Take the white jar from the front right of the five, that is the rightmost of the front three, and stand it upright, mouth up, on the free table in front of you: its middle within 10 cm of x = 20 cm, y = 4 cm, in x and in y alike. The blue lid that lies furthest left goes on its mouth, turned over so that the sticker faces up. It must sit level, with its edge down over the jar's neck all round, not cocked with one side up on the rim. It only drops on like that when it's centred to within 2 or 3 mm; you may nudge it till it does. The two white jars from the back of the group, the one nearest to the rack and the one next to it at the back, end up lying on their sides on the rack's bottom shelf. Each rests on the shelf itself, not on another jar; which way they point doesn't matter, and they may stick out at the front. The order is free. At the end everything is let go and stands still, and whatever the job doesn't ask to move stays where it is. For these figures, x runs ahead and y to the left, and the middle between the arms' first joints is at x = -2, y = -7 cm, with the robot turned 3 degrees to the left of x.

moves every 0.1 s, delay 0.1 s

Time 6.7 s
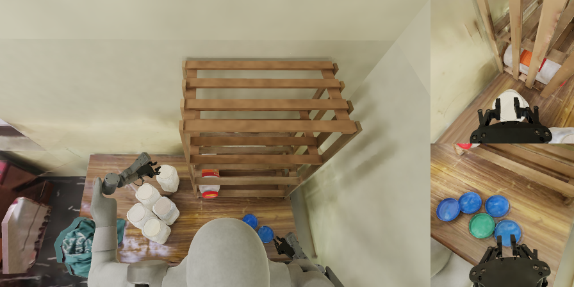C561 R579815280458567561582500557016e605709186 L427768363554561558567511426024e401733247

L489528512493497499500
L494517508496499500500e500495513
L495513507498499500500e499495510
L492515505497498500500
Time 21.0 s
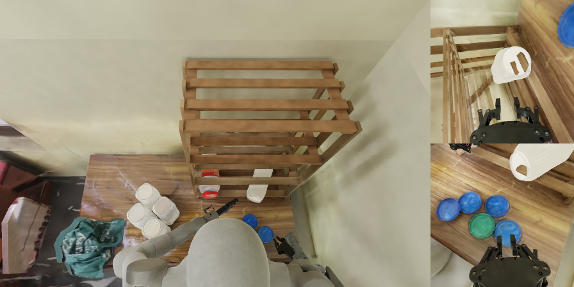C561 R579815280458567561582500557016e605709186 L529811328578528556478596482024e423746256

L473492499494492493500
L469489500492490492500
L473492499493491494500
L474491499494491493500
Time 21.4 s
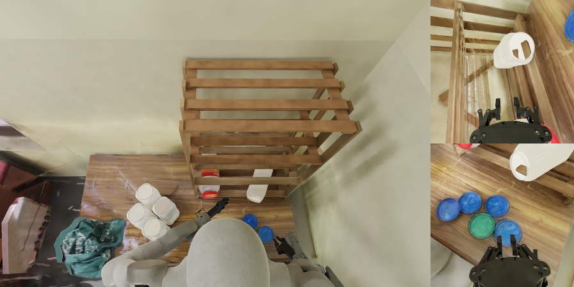C561 R579815280458567561582500557016e605709186 L518808328573526563491595471024e416744250

L469489500493490491500
L472492500494492494500
L473491499494492494500e488493481
L469489500492489491500e487492478
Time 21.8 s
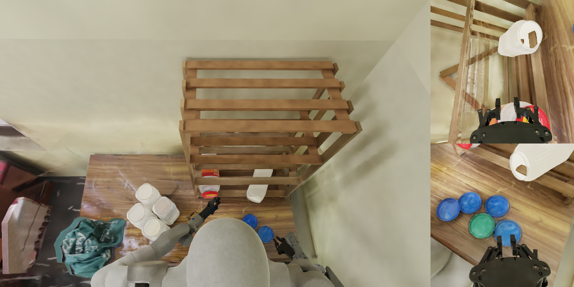C561 R579815280458567561582500557016e605709186 L505803328567525570507592461024e409741243

L474493499494491493500
L475492499494492494500
L469490500492490492500
L466488500492489492500
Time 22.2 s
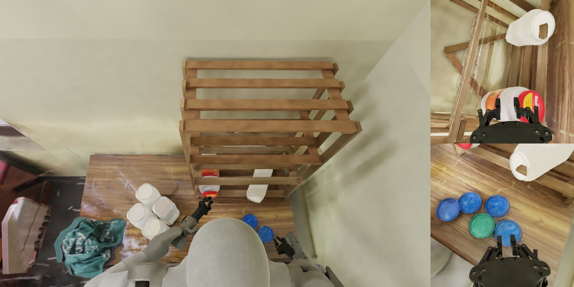C561 R579815280458567561582500557016e605709186 L494799327559525577523586454024e404737236

L466489499492488491500
L466489500492488491500
L466489500492488492500
L466488501492488492500
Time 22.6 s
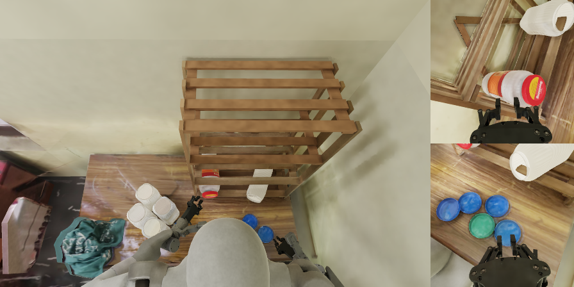C561 R579815280458567561582500557016e605709186 L479795327548527583543575450024e398731230

L466490500492488492500
L465491501492487492500
L465492501492487491500e490483487
L465492501492488491500e491483488
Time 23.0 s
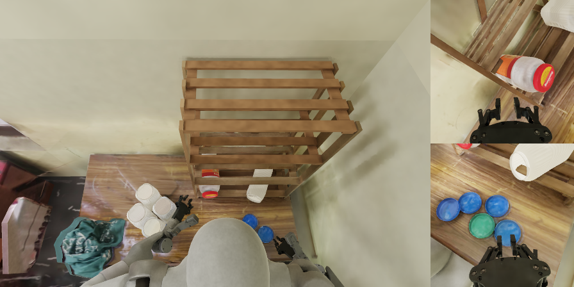C561 R579815280458567561582500557016e605709186 L465791328536532588562562452024e393723226

L464493501492488492500
L465494502492488492500
L465495502493487492500
L465495503493487493500
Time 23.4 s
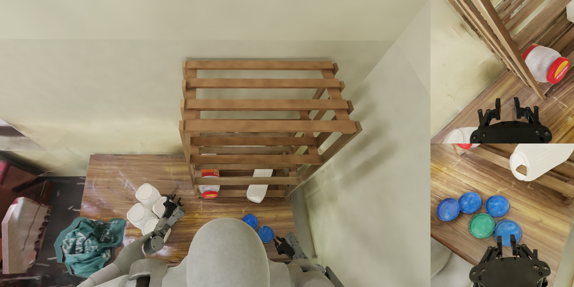C561 R579815280458567561582500557016e605709186 L450788328524539589578547458024e389716223

L465496503493488492500
L464496504493488492500
L464498503493488493500
L465498504494488493500e494484500
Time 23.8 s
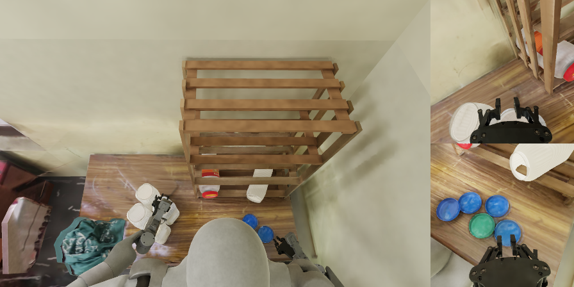C561 R579815280458567561582500557016e605709186 L437788329514546588589533469024e386709224

L464499504493487493500e495484500
L474499502495491495500
L475498503496492495500
L468501503494488493500
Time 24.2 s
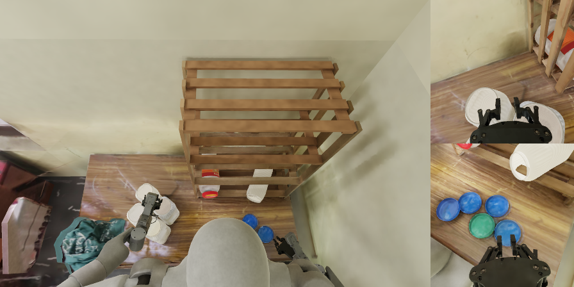C561 R579815280458567561582500557016e605709186 L422787330503553585597520484024e383702225

L473500504496491496500
L474499503496492496500
L471500502495490494500
L472500503495491496500
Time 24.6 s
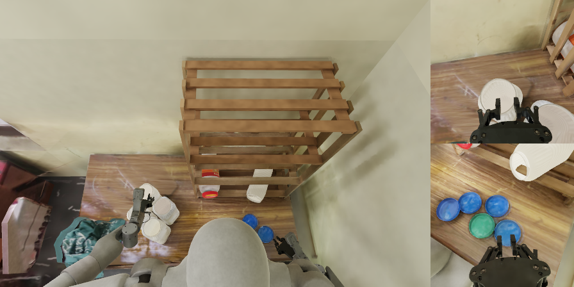C561 R579815280458567561582500557016e605709186 L410787330496559580600509498024e382695228

L484501501497495498500
L488499502498496498500e499494502
L486500501498495497500e499492504
L486500501498496498500
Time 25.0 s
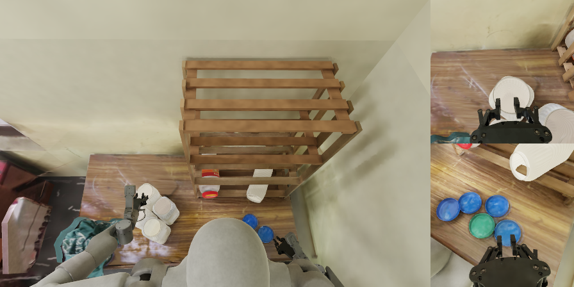C561 R579815280458567561582500557016e605709186 L403787331492563577600504506024e380690231

L488501500498497499500
L490500500498497499500
L492501500498497499500
L494502499e501515478
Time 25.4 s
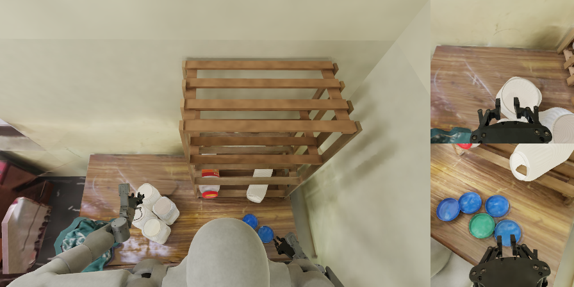C561 R579815280458567561582500557016e605709186 L399787331490565575599501512024e380684237

L493502499499498499500e501522468
L493498504500497498500e501523469
L495496506500497498500e501522472
L497496506e501521474
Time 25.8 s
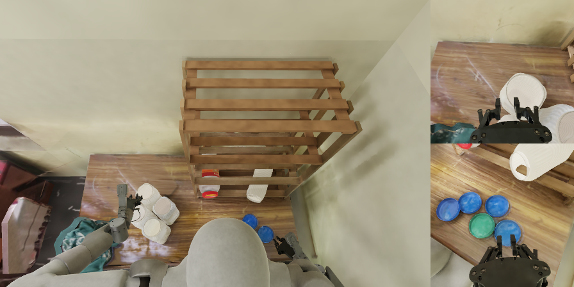C561 R579815280458567561582500557016e605709186 L396788330489567573599501514024e380683236

L499496506e502521475
L500496505e502520476
L501496505e502520477
L501496505e502519478
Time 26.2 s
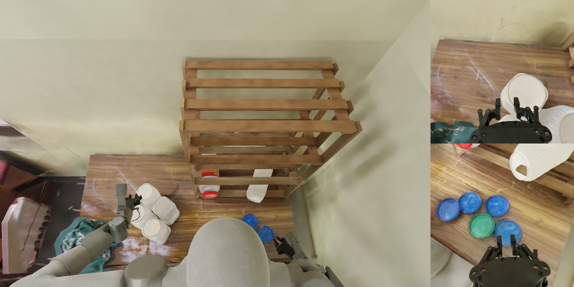C561 R579815280458567561582500557016e605709186 L396788330488568572599500515024e380684235

L501496506e502519478
L500496506e502518479
L500496505e502517479
L499496505e501516480
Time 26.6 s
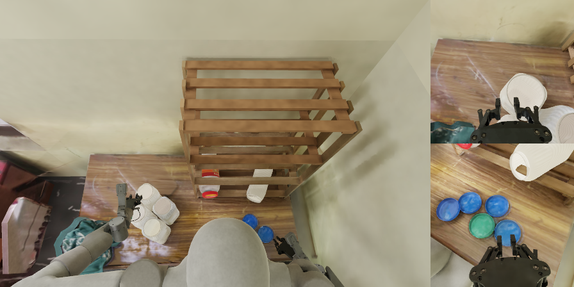C561 R579815280458567561582500557016e605709186 L396788330489568573599500515024e380685235

L499497503e501515481
Le501515481
Le501515481
Le501515482
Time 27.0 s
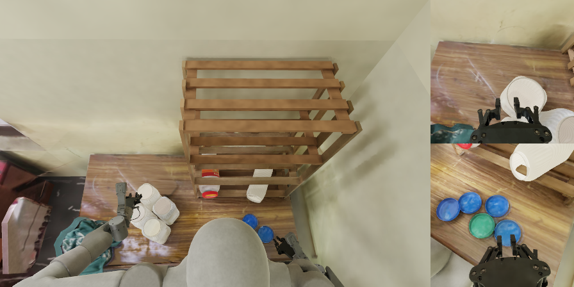C561 R579815280458567561582500557016e605709186 L396787331489567573599500515024e380685234

Le501515482
L500512510
L500523520
L502519515
L501516508
L500518507e504512515
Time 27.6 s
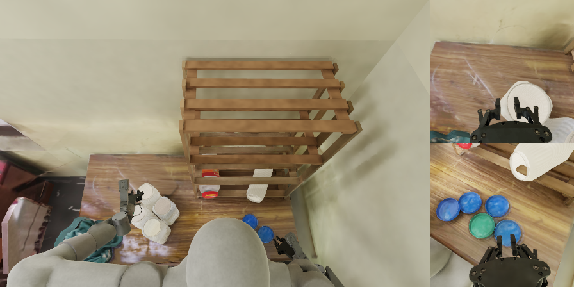C561 R579815280458567561582500557016e605709186 L395794337489567573599500515024e381685248

L502518505e503514509
L501518499
L501510499500501500476
L501503500500501500476
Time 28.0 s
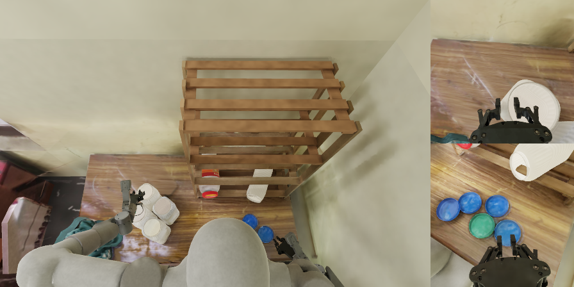C561 R579815280458567561582500557016e605709186 L395799338488567573599500515024e382689253

L501500501500500500487
hold
hold
hold
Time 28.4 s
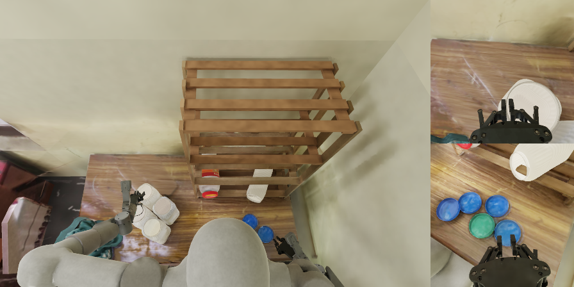C561 R579815280458567561582500557016e605709186 L395800338489567573599501515005e382689253

L502493502
L501487503
L499474505
L499465505e494493467
L502475506507501501496e497500479
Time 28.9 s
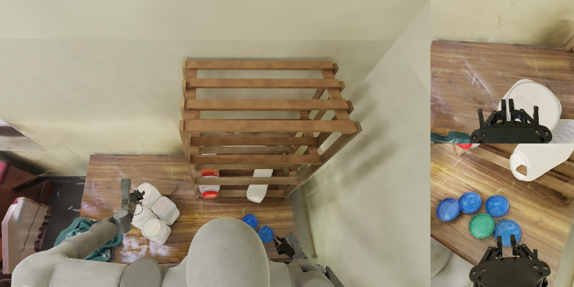C561 R579815280458567561582500557016e605709186 L396796338489568572599501514005e381687249

L503491503512502503496
L505503496508502503496
L503504497502501501496
L500503498
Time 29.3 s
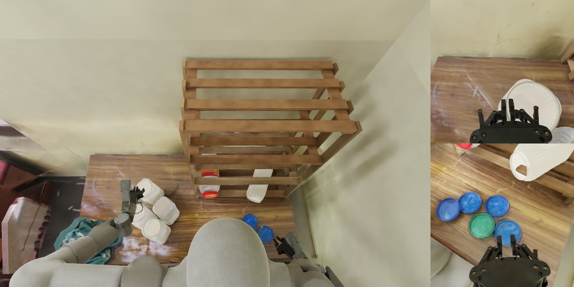C561 R579815280458567561582500557016e605709186 L397789340489558581599502512005e381688246

hold
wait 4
L504497501508503503496
L508494502515506506496
L511496498515508507496
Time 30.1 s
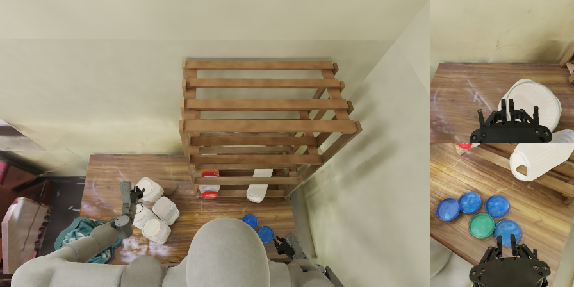C561 R579815280458567561582500557016e605709186 L398787341489550586599505509005e381689247

L511493497515508507496
L511489496514509507496
L512486495514510508496e501511498
L511482494513510508496e500508493
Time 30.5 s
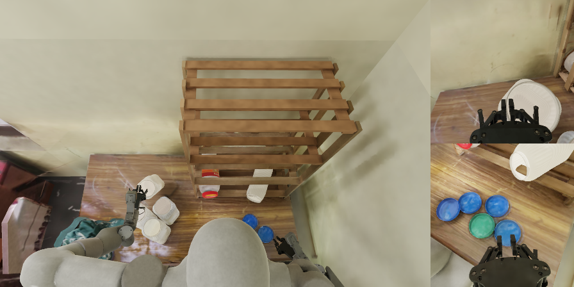C561 R579815280458567561582500557016e605709186 L403782341497528596599516498005e382693251

L510479492512510508496
L510475489512511509496
L512474487512511509496
L513474483511511510496
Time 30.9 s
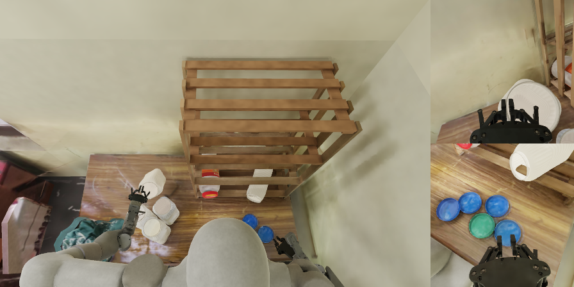C561 R579815280458567561582500557016e605709186 L410773337512511599594531485005e382694248

L515475479511511510496
L515478477510510510496
L515481477509510509496
L515482476509510508496
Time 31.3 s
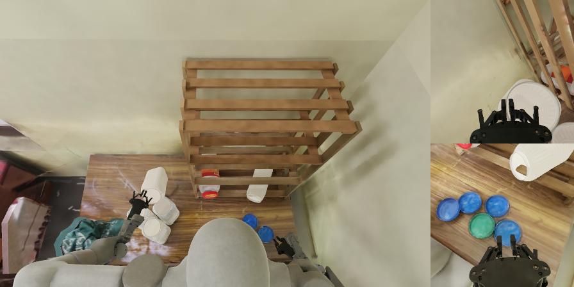C561 R579815280458567561582500557016e605709186 L418763328529499596584548475005e381691243

L516484475508509509496
L517487474508509509496
L517488474508509508496
L518493473506509508496
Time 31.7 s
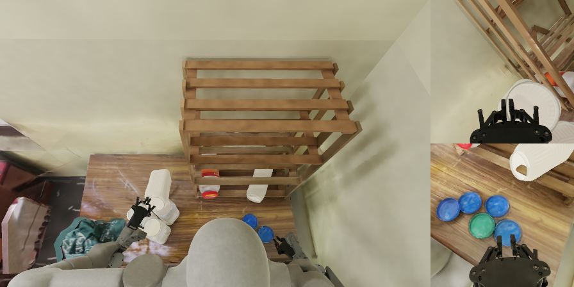C561 R579815280458567561582500557016e605709186 L425757319542493590574561470005e380689239

L519495471506509509496
L516496475505508507496
L516499476504508507496
L519501473505509508496
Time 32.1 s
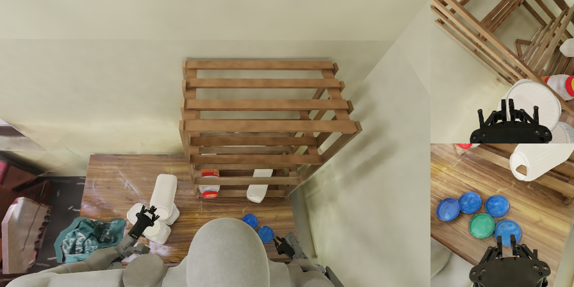C561 R579815280458567561582500557016e605709186 L434755306557492582559573466005e380686236

L517501475505508507496
L518504476504508507496
L521506474504509508496
L521506475504509507496
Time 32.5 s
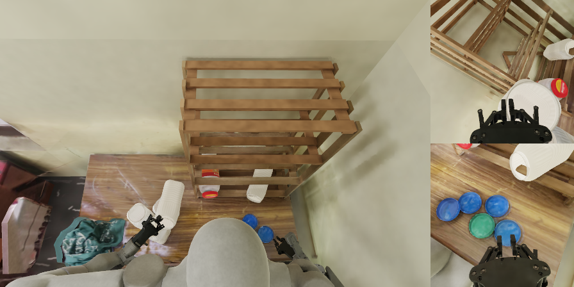C561 R579815280458567561582500557016e605709186 L443756296568494573545582464005e380685235

L521508478504509507496
L524511478504510508496
L523510480504509507496
L525512484505509507496
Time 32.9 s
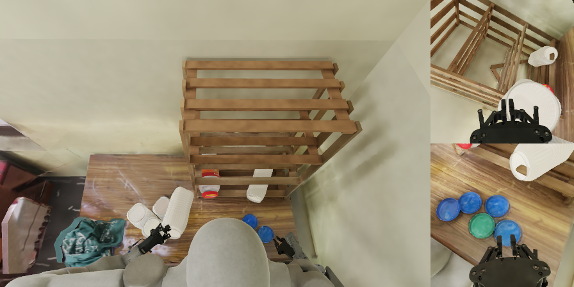C561 R579815280458567561582500557016e605709186 L452761287578499562529589464005e380686236

L528515485505510508496
L526512487504509507496
L527512491505509507496
L530515495506510507496
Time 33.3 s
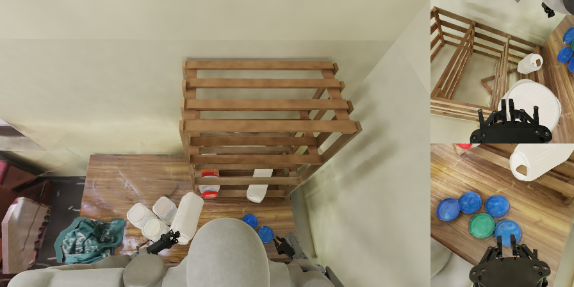C561 R579815280458567561582500557016e605709186 L463767281586506551513593467005e380689239

L529513498506509506496e502515505
L529512503507508506496e503515504
L530515504506507507496
L531514507506508506496
